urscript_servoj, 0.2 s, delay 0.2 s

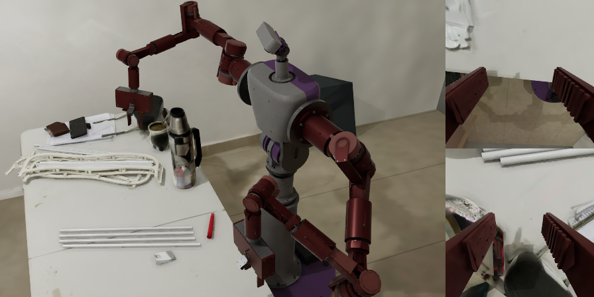R joints 20 3 -17 -102 91 81 -30, 387 -607 119, 10 4 -99, 71 -71 4, 45. L joints 32 45 -46 -118 -78 117 -61, 367 405 129, -7 -3 -100, 0 -100 3, 66. Base. Head -20 54. Camera 922 1254 1279, -39 -73 -56, -88 47 0
servoj([0.3418, 0.0604, -0.3001, -1.7813, 1.5900, 1.4067, -0.5190]) # right
rq_move(131) # right
servoj([0.5521, 0.7858, -0.7948, -2.0614, -1.3696, 2.0376, -1.0688]) # left
rq_move(72) # left
set_base([0.000, 0.000, 0.0000])
set_head([-0.3409, 0.9422])

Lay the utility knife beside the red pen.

servoj([0.4032, -0.1513, -0.3613, -1.8190, 1.5830, 1.4162, -0.6616]) # right
rq_move(127) # right
set_base([0.000, 0.000, -0.0006])
set_head([-0.3398, 0.9413])
